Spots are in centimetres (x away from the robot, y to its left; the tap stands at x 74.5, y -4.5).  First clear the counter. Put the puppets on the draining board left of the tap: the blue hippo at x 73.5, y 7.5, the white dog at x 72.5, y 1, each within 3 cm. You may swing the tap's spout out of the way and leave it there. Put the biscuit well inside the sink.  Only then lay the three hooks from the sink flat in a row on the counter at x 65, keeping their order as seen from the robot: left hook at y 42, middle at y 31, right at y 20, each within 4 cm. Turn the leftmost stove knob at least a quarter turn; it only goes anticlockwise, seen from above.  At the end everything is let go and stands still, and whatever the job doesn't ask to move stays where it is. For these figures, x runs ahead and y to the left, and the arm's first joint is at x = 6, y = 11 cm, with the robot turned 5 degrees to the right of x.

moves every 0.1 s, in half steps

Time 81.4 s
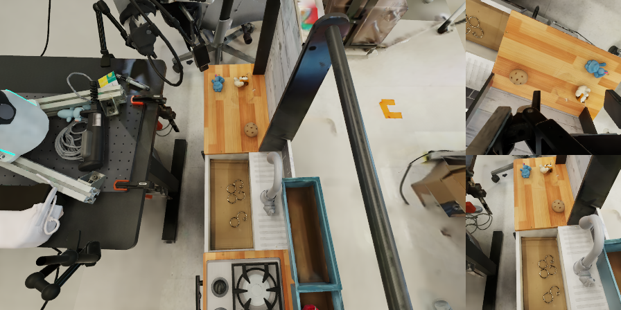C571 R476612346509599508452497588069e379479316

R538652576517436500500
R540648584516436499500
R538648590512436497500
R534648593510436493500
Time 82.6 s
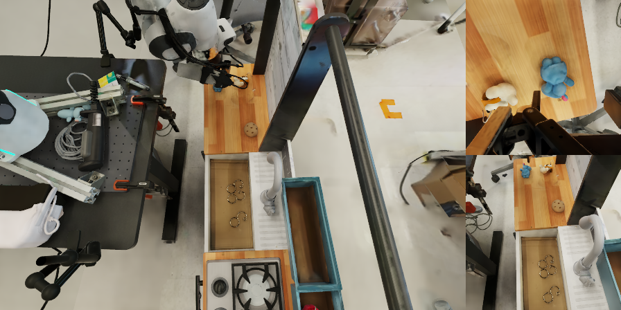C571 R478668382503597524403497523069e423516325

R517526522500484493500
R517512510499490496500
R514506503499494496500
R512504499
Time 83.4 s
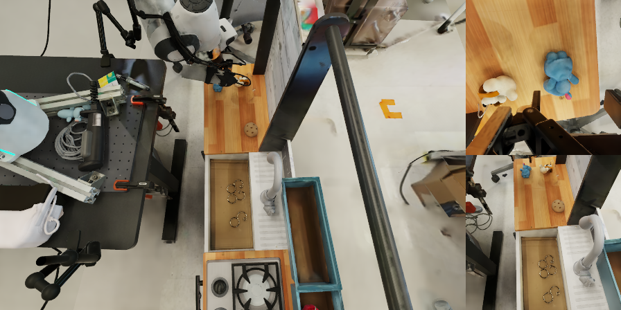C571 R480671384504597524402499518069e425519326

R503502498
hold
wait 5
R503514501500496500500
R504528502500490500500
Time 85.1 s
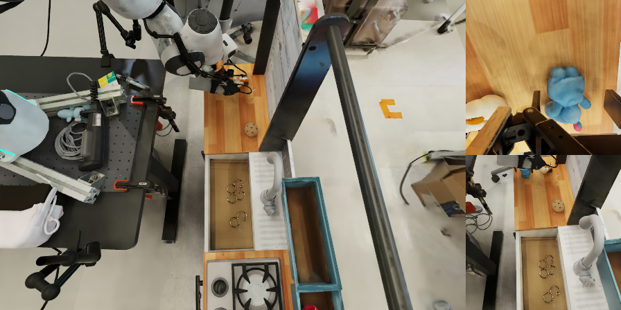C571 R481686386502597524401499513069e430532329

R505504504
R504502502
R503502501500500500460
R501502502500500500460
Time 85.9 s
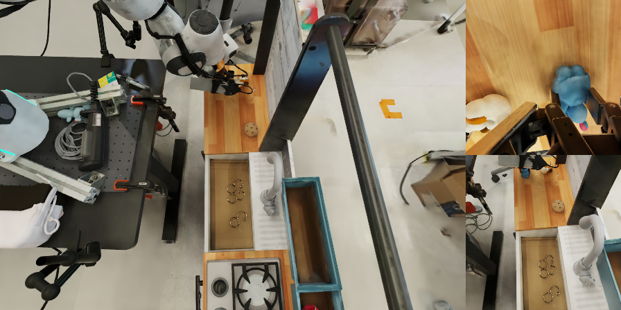C571 R482686386503597525401500513035e430533329

R498488497500500500465
R498474494500500500465
R497454488
R496436483
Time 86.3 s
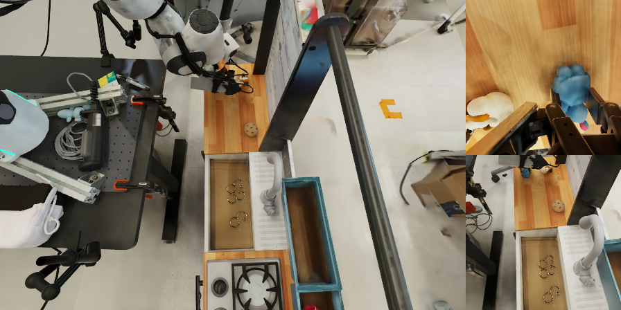C571 R483685386504597525401500513034e430532329

R492432481
R484436480
R477452484
R474464486499500506490
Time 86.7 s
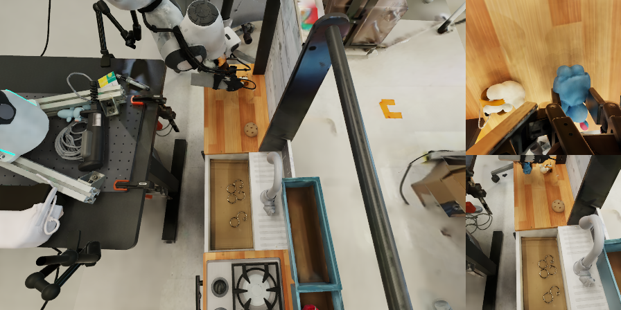C571 R484679385505597525401502513034e428528328

R473474489499500506490
R474478491499500506490
R477480491499500506490
R480480492499500506490
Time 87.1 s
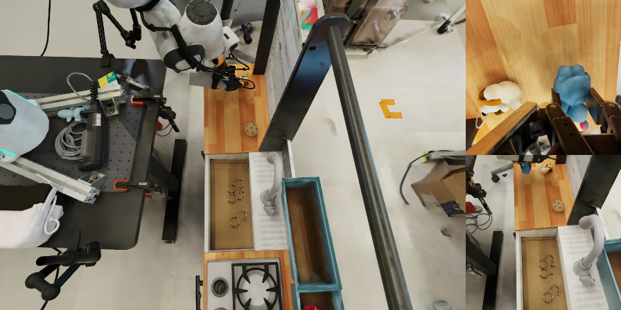C571 R483678385505597524401502513034e428526327

R483480492
R488484493
R492490496
R496496498
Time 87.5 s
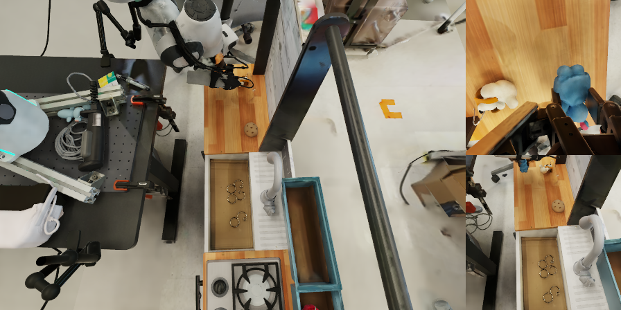C571 R481676384503597524401500512033e427524326

hold
R501504502
R502504503
R504504502
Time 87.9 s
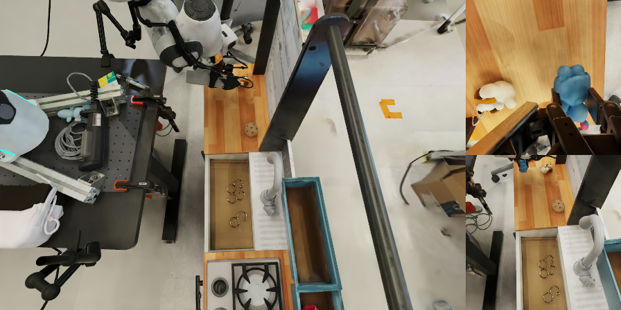C571 R481676383503597524401500512033e427523326

R504504502
R504504502
R504504502
R504504502
R504504502
R503490498
R504474492
R511466470502506499490
R518462449502512499490
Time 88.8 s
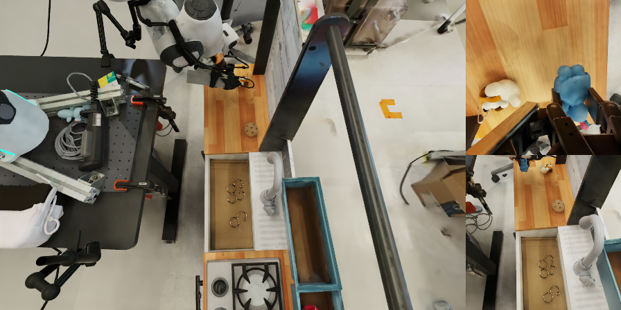C571 R483674382504597525401500514033e427522324

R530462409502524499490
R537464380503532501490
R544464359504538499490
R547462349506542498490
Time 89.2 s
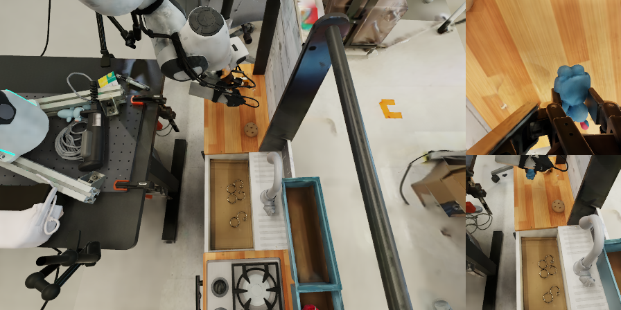C571 R490670365508597524404500529033e426520314

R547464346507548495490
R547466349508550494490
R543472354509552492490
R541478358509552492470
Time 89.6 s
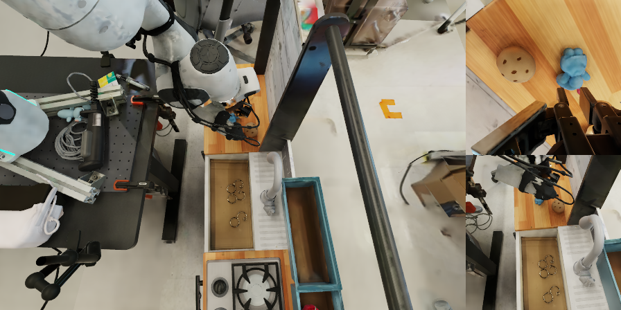C571 R499667340516596524415501552018e425518300

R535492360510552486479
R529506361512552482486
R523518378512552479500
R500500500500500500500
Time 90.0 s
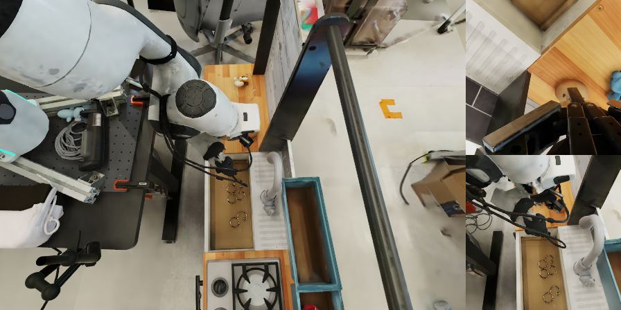C571 R504668318527593523429504571000e423519289

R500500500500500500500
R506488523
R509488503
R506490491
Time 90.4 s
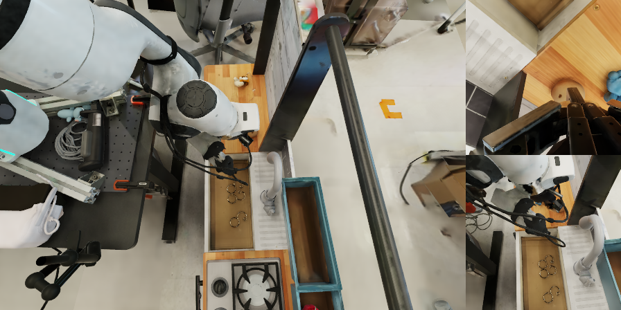C571 R504668321527593524428503569000e423520289

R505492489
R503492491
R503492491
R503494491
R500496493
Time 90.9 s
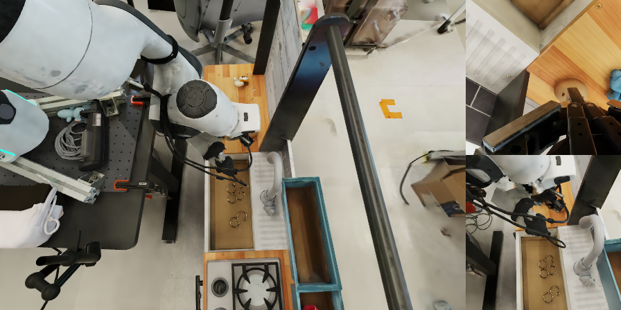C571 R504667320527593523429503571000e423520289

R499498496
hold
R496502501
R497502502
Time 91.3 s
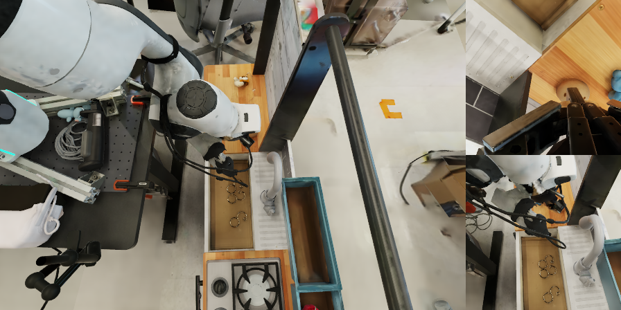C571 R504667320527593523429504570000e423519289

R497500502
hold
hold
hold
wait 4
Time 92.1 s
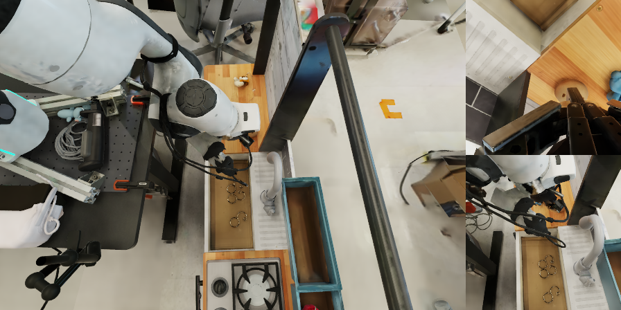C571 R504667320527594523429504570000e423519290

hold
R495504513498498501540
R489506527498496501540
R478510556496490505540
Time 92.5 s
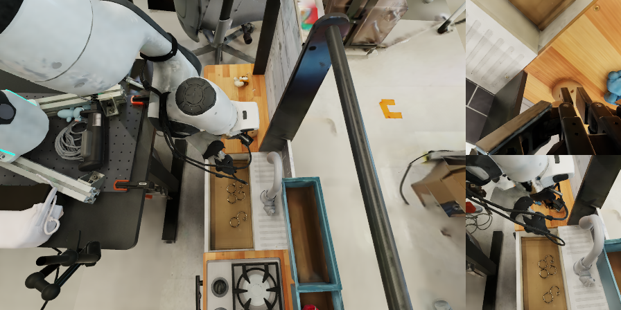C571 R503667322526594523427504569018e423519292

R469512579494488509540
R465514594492486510540
R461514599492486513536
R463512588493488515527
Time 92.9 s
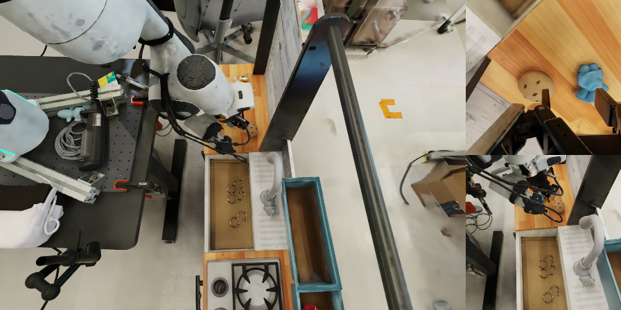C571 R498670336521595522421504562057e425518301

R467512571493490515517
R476508546495494513507
R483506529495496511500
R492506513497500509500
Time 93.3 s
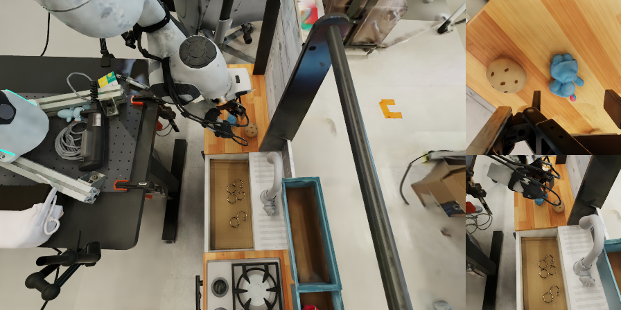C571 R494670344517597520418502557069e425518309

R495504503498502508500
R498504501499502506500
R500504500499502506500
R500504500499502506500
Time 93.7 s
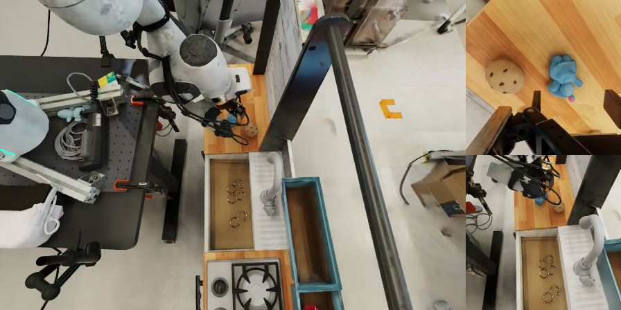C571 R494671344516597519418502557069e425517310

R499504503499502506500
R502504503
R503504505
R504502502
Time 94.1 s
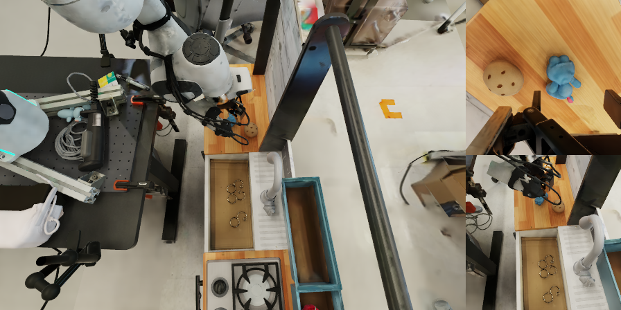C571 R494671345514597519419501558069e425517311

R503504501
hold
R502504499
hold
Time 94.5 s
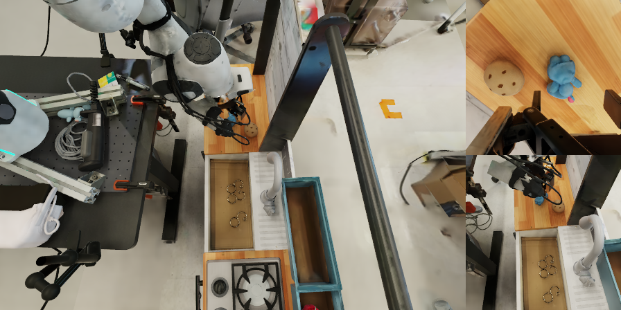C571 R494671344514597519419501558069e425517311

hold
hold
R502520506503504501500
R505536511503508501500
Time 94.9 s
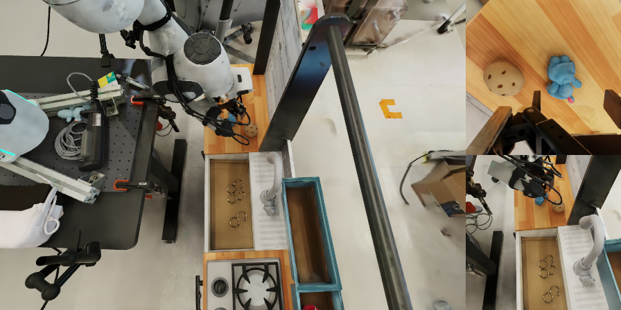C571 R494671345514597519419500559069e426518311

R509558516503508501500
R514574520502506499500
R518576519502504496500
R522570519502504496500
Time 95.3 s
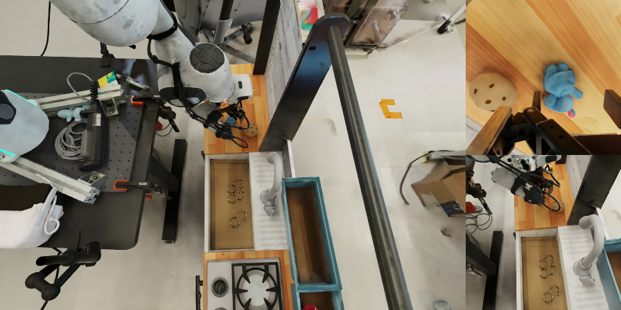C571 R494680347512597519420498560069e429525312

R522558514501504494500
R521546510501504494500
R517528508501502494500
R515516507501502494500
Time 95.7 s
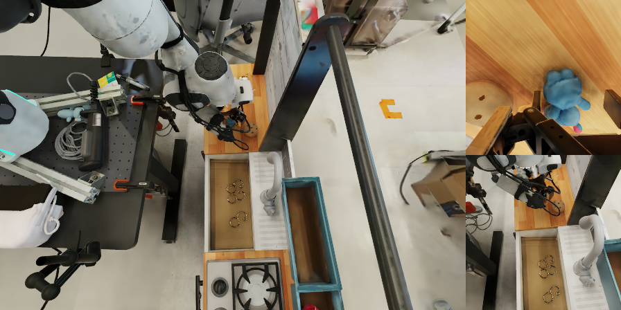C571 R495686348512597519421498561069e431531314

R512506504501502494500
R511502502501502494500
R508504502501502494460
R507504503501502494460
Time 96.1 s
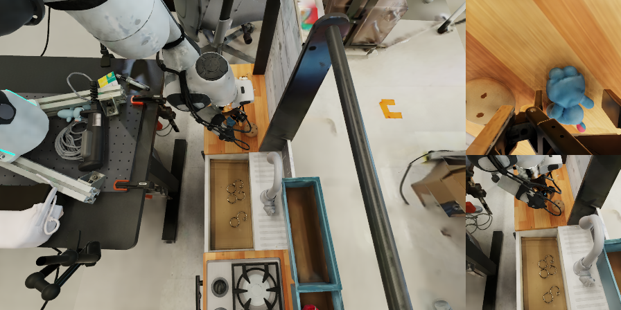C571 R496686348513597519421499561060e431532314

R504506502502502496460
R501504502501500497460
R501502502502500499460
R500502500500500500464
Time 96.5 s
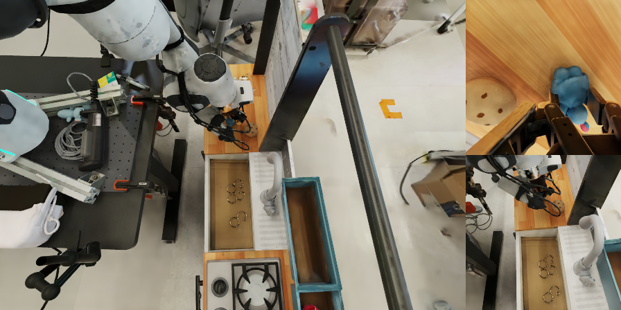C571 R497687348515597519421500561036e432532314

R496488498500500500464
R495472496500500500464
R492454491
R487436487
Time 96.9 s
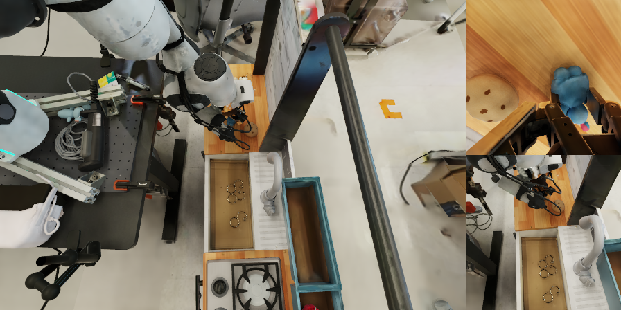C571 R497686348516597519421501561035e431531314

R483432485
R475436485
R473452489
R473466492
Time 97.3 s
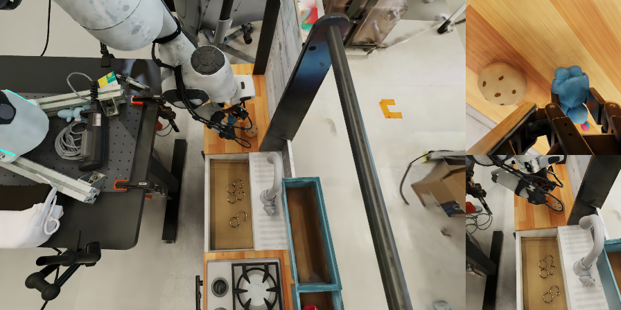C571 R498680347517597519421502561035e430527313

R475474495502500506490
R476478497502500506490
R479480497
R479480497
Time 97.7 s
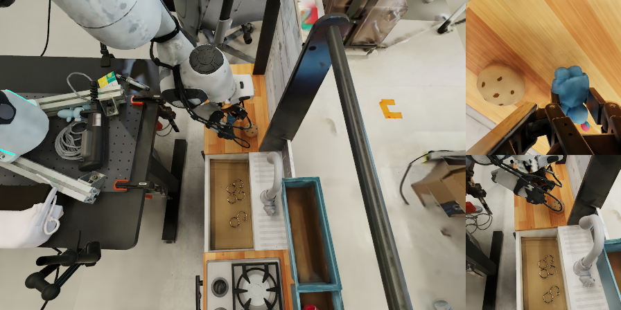C571 R497679347516597519421501561035e429525313

R481480496
R486484497
R492490498
R497498499
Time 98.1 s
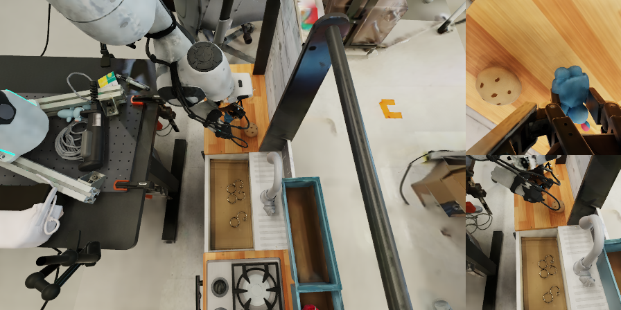C571 R495676346515597519421500561035e428523311

hold
R501506502
R503506501
R504504502
R504504502
R504504502
R506504501
R506504501
R506504501
R502488496
R500472490
R502464467502508499490
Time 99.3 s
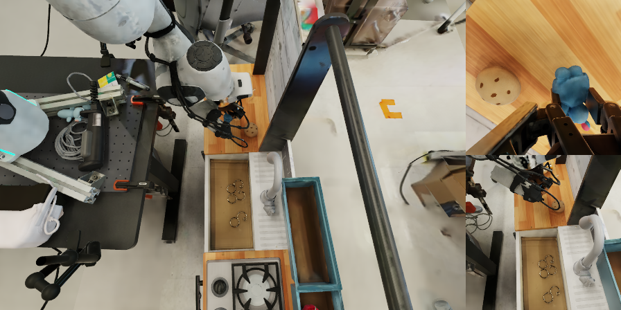C571 R495676346515597519421500562034e428522311

R502456446502516499490
R499456413503528501490
R497458393502536503490
R499466389504540499490
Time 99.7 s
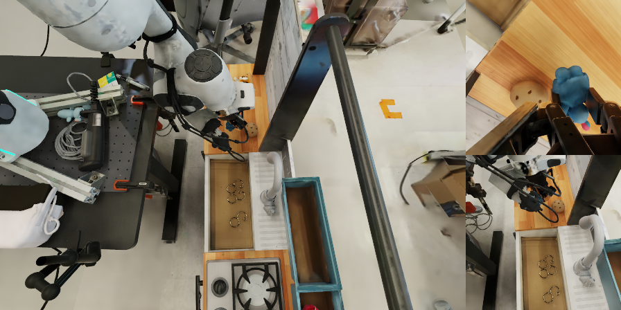C571 R497672334517597518430499571034e426519305

R501472395505542497490
R508480395506550491490
R515486391504556485490
R524492401505556482490
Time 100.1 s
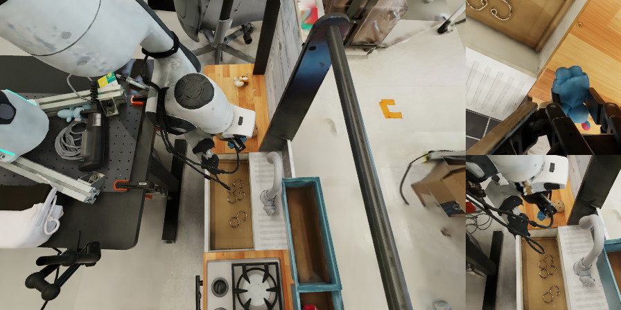C571 R500670316525596515449500586034e424518297

R531500414505552482490
R553512429507548478490
R573520440511548473490
R580528457510542472490
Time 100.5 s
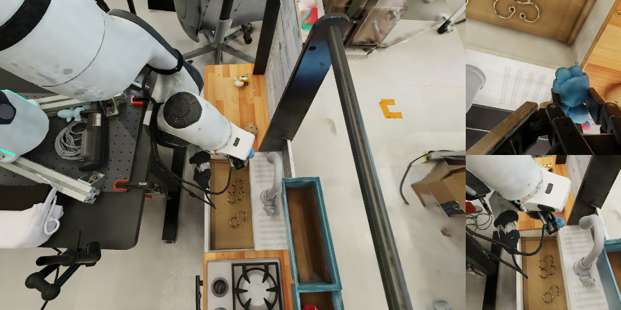C571 R506670305538592510471501596033e425522292

R579534467511538473490
R573548479508526480490
R570556489505518487490
R562556494503510491490
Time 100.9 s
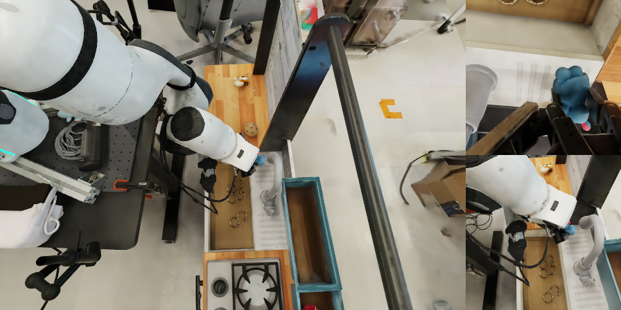C571 R515676302545589509482500598033e428532290

R554554497500508493490
R544546501501506494490
R536540502499504496490
R526528499
